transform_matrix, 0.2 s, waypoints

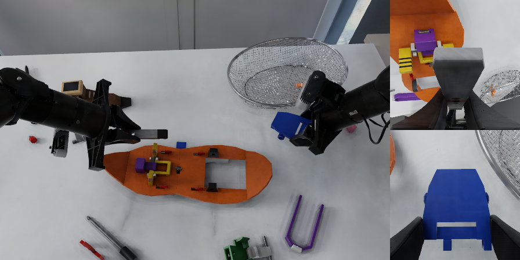R 461 -248 76, 26 42 -87, 87 -50 2, 66. L 422 103 131, 15 -65 -75, 98 -1 21, 18. Camera 83 -6 643, 56 -2 -83, -3 -100 0
right matrix: 0.426 0.866 0.262 0.461 0.756 -0.500 0.422 -0.248 0.496 0.018 -0.868 0.076; gripper: 0.066
left matrix: 0.137 0.979 0.153 0.422 0.761 -0.005 -0.649 0.103 -0.634 0.205 -0.746 0.131; gripper: 0.018

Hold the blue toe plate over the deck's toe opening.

right matrix: 0.192 0.949 0.249 0.450 0.822 -0.294 0.488 -0.159 0.537 0.111 -0.837 0.116; gripper: 0.025
left matrix: 0.163 0.974 0.155 0.421 0.764 -0.025 -0.645 0.084 -0.625 0.223 -0.748 0.135; gripper: 0.000
